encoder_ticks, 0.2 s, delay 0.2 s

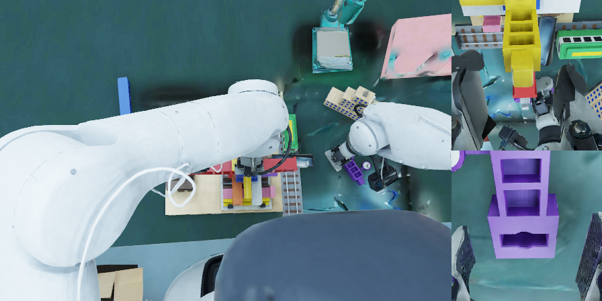R joints 12 -56 -58 -81 -155 -8 -35, 408 -285 21, 0 1 -100, -44 90 0, 71. L joints -46 -95 48 -93 154 22 40, 367 -10 252, 2 -2 -100, 100 -5 2, 42. Camera 170 52 1050, 26 -2 -97, -7 -100 0
2186,1412,1393,1127,287,1954,1647,71,1522,967,2589,990,3805,2304,2507,42

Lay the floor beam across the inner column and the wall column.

2179,1399,1380,1140,297,1959,1658,71,1522,967,2589,990,3805,2304,2507,42
